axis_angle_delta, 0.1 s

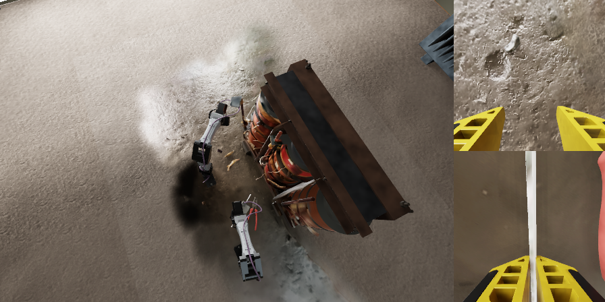R 75 -47 25, 4 5 -100, 54 -84 -2, 5. L 245 577 142, 26 28 -92, 87 -49 9, 51. Camera 12 18 1395, 13 26 -96, 91 -42 1

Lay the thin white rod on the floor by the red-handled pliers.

right position: -0.6 -0.9 -0.8; rotation: -0.72 0.62 -0.32 3.1; gripper: 0.0
left position: 2.0 7.3 -2.7; rotation: -0.18 0.78 -0.60 5.7; gripper: 5.2
